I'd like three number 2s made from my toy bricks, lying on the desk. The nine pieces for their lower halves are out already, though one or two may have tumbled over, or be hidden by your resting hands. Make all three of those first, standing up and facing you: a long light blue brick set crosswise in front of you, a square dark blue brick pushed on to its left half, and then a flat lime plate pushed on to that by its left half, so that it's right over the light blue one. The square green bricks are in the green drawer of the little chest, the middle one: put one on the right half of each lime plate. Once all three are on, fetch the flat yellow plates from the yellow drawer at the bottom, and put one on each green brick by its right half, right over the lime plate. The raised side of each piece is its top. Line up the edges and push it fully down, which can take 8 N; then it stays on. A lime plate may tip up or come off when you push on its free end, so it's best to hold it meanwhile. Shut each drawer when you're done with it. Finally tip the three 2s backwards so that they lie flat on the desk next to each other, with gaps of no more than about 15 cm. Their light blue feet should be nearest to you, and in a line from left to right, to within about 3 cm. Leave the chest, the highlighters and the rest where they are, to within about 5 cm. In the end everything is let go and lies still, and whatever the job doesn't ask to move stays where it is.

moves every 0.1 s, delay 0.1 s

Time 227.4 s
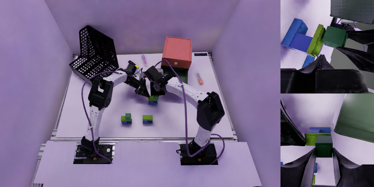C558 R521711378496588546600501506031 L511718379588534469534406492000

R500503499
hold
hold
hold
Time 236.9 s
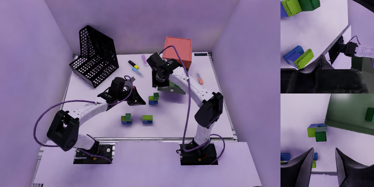C558 R525691381499590544600500502040 L503700358583548528553417482000

R535483510495501500500 L495512501511476505500
R537487513496500500506 L494510500512475505500
R536490516497499501506 L493509500513474505500
R531495514497499501505 L492509502511475505500
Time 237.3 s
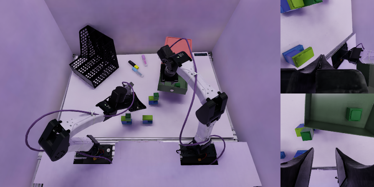C558 R538687383502592539600499497043 L504701351576548543559421483000

R531495516498498502500 L490509501513473505500
R531495518499498502500 L488510500514469506500
R530496519499498502500 L486514495515467507500
R529497519 L484514494516465507500
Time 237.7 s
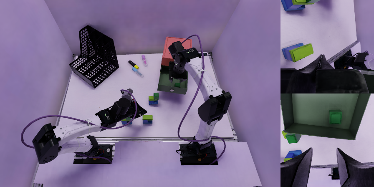C558 R550687386503594534600499494045 L505701344568545558565426482000

R517502516501498502500 L479517499516462507500
R507507513501497502500 L476520501517461507500
R499506511502497502500 L474526503518460508500
R496505510502497502500 L474531505518461509500
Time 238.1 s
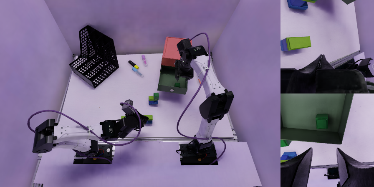C558 R557688388504595531600498493045 L506702335553539575570430487000

R496503511503498502500 L475523510516467507500
R496501511503498502500 L479512520516471504500
R497501511503498502500 L484503525515476500500
R497501510503499502500 L487503525515479501500
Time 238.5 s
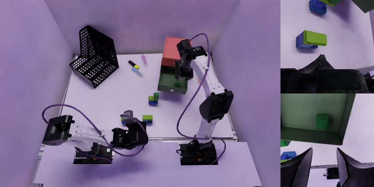C558 R557689388503595531600499494045 L503711334532536588578437497000

R497501510503499501500 L489507522513483503500
R498501507 L490505521512486502500
R499501504 L491503520510489502500
L492502519509491501500
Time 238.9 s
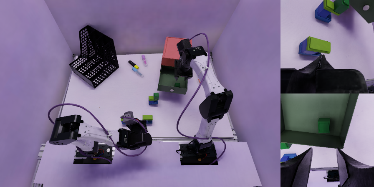C558 R556689391502594533600500495045 L502713337523532592579438501000

L492504518509492501500
L491507516508493503500
L489509513508493505500
L486511511507493506500
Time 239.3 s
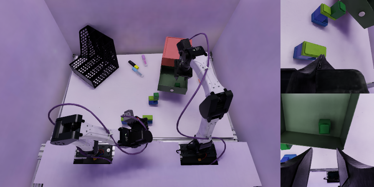C558 R556689391501594534600500495045 L504712340523529593575434502000

L485511510507494507500
L485511510507494507500
L485511510507494507500
L486509509506494507500
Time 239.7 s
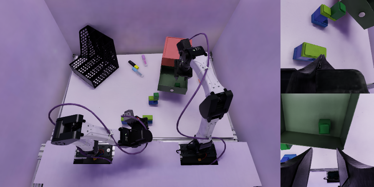C558 R556689391501594534600500495045 L503713340522529593576435502000

L490503507506495504500
L494497505505496501500
L496496503503497500500
L497498501
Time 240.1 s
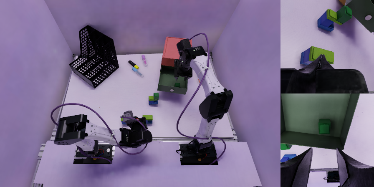C558 R556689391501594534600500495045 L501715342517525595579438502000

hold
hold
hold
hold
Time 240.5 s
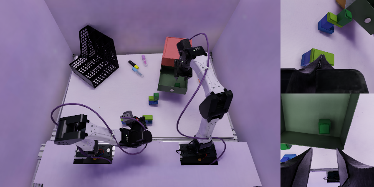C558 R556689391501594534600500495045 L500714343516524596579439502000

hold
L502500499
L503499499
L503499499
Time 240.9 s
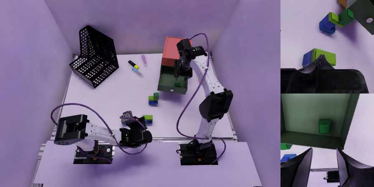C558 R556689391501594534600500495045 L499715342515524596580439503000

L503498499
R500505502500500500508 L503502501
R500510504500500500508 L502505503
R500515506500500500506 L502505503
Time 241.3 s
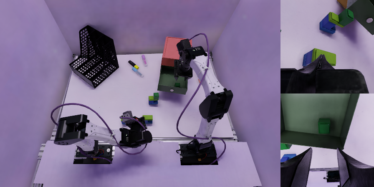C558 R556690391502595532600500495050 L499715342515524596579439503000

R499516510 L501505503
R499516513503500501500 L500505501
R499517514504500501500 L499506500
R499517514504500501500 L498507500
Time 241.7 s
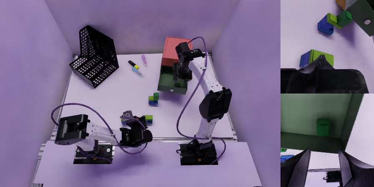C558 R557696390502595530600499495053 L500714343515523596578437503000

R499517514504500501500 L498507500
R499516514505500502500 L498506500
R499515514505500502500 L499505500
R499511512505500502500 L500503500
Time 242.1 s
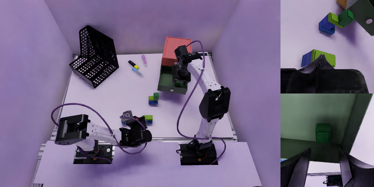C558 R557702391503596529600499495053 L500715343515524596579438503000

R498507513505500502500
R498505512505499502500
R498505511505499501500
R499504509504499501500
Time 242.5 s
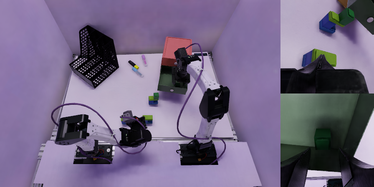C558 R557706392502595530600499495053 L500716343516525596579439502000

R499503509504500501500
R499503510504500501500
R499505509503500501500
R499505508503500501500
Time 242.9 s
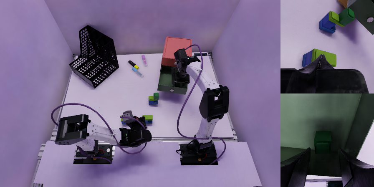C558 R557708393502595531600499495053 L500716343516525596579439502000

R499503508503500501500
R499502508503500501500
R499500508503500501500
R499500507
